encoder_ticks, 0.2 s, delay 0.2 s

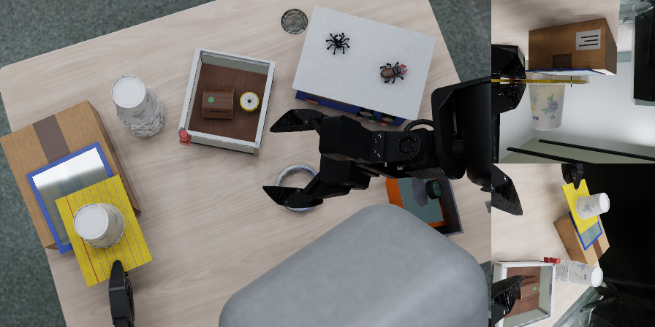R joints -58 -66 99 -131 -54 18 -8, 310 -34 212, 32 69 -64, 91 -42 0, 81. L joints 40 19 -11 -82 102 -1 -55, 233 238 106, 98 -18 0, 0 0 100, 4. Camera 157 50 1233, 15 -5 -99, -31 -95 0
1388,1300,3179,559,1434,2258,1955,81,2503,2263,1923,1113,3211,2031,1418,4

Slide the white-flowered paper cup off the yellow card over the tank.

1388,1300,3179,559,1434,2258,1955,82,2523,2262,1882,1083,3154,2020,1421,0
